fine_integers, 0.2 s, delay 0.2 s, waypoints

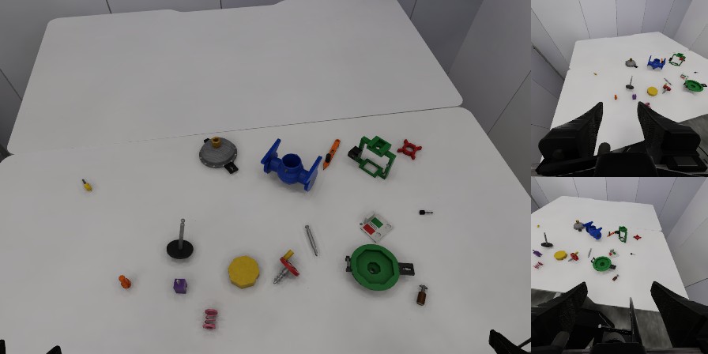R 102 -295 224, 82 11 -57, 16 -99 4, 100. L 122 285 267, 84 -14 -52, -19 -98 -3, 53. Camera 14 44 688, 60 -6 -80, -10 -99 0
10223,-29496,22364,-27384,-2464,-14427,9960,12225,28461,26708,26661,-2762,15098,5289

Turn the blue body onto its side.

10223,-29496,22364,-27384,-2464,-14427,9960,19025,25008,32444,25083,-3831,15652,3840
